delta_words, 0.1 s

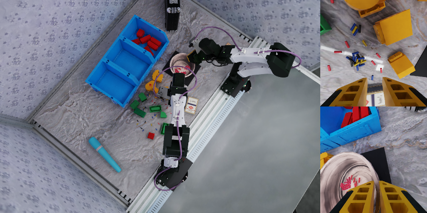R 168 1224 527, -65 71 26, 62 31 72, 6. L 92 1234 291, 3 99 14, 28 -15 95, 21. Camera 1290, 1 98 20, 100 -1 0

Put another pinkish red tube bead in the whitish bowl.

R right 0 tipaway 0 close 5 L left 18 down 4 near 44 tipnear 1 ccw 15 tipright 1 open 1
